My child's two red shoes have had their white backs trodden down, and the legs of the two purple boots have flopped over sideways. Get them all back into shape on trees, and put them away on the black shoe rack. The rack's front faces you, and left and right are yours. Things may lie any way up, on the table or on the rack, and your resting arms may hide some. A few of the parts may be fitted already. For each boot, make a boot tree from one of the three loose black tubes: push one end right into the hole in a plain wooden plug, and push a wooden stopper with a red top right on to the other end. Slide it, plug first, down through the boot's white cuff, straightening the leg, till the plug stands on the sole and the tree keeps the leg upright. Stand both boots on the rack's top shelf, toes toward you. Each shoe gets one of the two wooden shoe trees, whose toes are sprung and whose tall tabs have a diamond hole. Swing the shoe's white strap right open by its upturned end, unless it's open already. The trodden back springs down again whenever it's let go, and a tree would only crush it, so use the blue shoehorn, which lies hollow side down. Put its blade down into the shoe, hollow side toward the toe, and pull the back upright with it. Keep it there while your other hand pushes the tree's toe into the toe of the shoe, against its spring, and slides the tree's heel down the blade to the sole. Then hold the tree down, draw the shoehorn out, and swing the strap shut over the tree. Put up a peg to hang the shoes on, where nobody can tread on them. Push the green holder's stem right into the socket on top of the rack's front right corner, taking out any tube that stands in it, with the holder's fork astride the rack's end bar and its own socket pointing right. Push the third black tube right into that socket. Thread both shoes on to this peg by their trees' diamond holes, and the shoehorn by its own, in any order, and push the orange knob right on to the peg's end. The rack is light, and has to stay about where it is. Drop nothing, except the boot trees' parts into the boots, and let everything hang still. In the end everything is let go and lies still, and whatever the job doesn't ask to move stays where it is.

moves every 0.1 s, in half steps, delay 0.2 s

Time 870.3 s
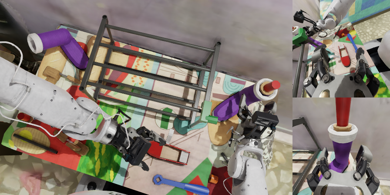C578 R601706298523498597597504477094e574673165 L512689244584537461451524416084e417599282

R502500518
R501500515
R500502513
R501502515
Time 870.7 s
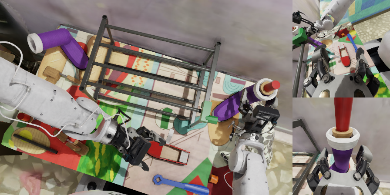C578 R602705301524497597597504477094e574674168 L512689244584537461451524416084e417599282

R501504515
R500504511
R499504504
hold
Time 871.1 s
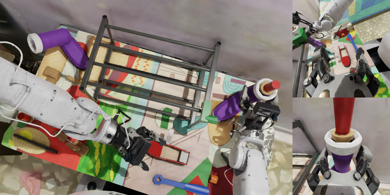C578 R603705304524497597597504477094e574674171 L512689244584537461451524416084e417599282

R498504501
hold
hold
hold
R500500500500500500460
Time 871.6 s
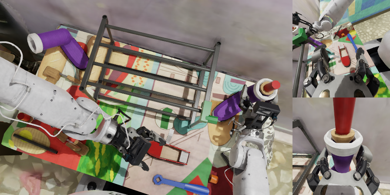C578 R603706304523497597597504477094e574674171 L512689244584537461451524416084e417599282

R500500500500500500460
R500500500500500500460
R500500500500500500460
R500500500500500500460
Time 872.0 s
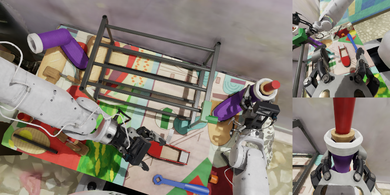C578 R603706304523497597597504477068e574674171 L512689244584537461451524416084e417599282

R500500500500500500460
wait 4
R496474501
R495448504499496498490
R474414516500482494490
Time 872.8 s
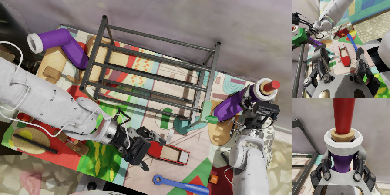C578 R602705304523499597597504477068e575673171 L512689244584537461451524416084e417599282

R456398526498472488490
R441392532499466485490
R436392536499464485490
R439388537499464485490
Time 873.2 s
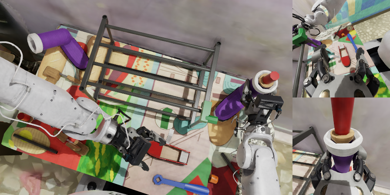C578 R595692308509502600600499491067e581670169 L512689244584537461451524416084e417599282

R440386539496462484490
R440386539496462484490
R441384538499464485490e530476555
R439386537500464487490e523478564
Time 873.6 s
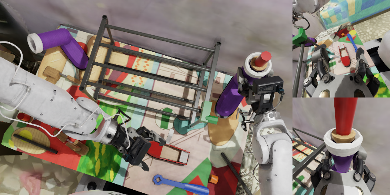C578 R580672315479509597597488522067e591664175 L512689244584537461451524416084e417599282

R441386536500466487490
R434390536500466489490
R430394536501468491490
R427420526501478497490
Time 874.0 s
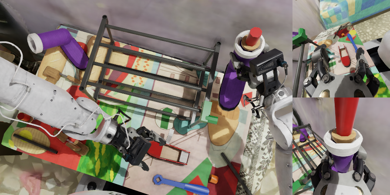C578 R567654322456516588586482547067e595659187 L512689244584537461451524416084e417599282

R430442517503486503490
R427462509503488508490
R451470505502492506490
R451480501503498509490
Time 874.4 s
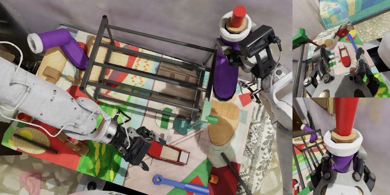C578 R554645325446517582580482557067e594656198 L512689244584537461451524416084e417599282

R440490498505502513490
R419496493504498516490
R442498493502498512490e467528501
R447496494504502511490e463530498
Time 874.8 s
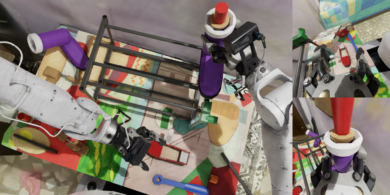C578 R541643326444512582581488558067e589660200 L512689244584537461451524416084e417599282

R441498496504504516490
R423500492505502519490
R446500492503500514490
R448500491502500512490
